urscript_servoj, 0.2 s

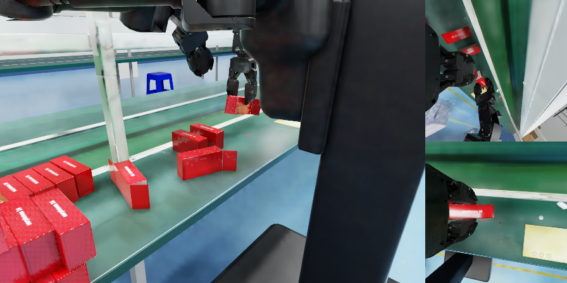R joints 48 -117 -44 -148 135 -65 -37, 301 -259 126, 4 -3 -100, -100 -9 -4, 40. L joints 87 131 91 -137 153 13 49, 315 -69 259, 21 -64 -74, -40 -75 53, 0. Camera -286 584 375, 60 -70 -38, -76 -65 1
servoj([0.8356, -2.0352, -0.7671, -2.5795, 2.3508, -1.1327, -0.6496]) # right
rq_move(132) # right
servoj([1.5202, 2.2860, 1.5899, -2.3898, 2.6774, 0.2223, 0.8614]) # left
rq_move(255) # left

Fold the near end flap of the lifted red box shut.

servoj([0.8702, -1.9634, -0.8983, -2.5534, 2.1462, -1.1908, -0.5464]) # right
rq_move(255) # right
servoj([1.5228, 2.2822, 1.5987, -2.3801, 2.6579, 0.2390, 0.8221]) # left
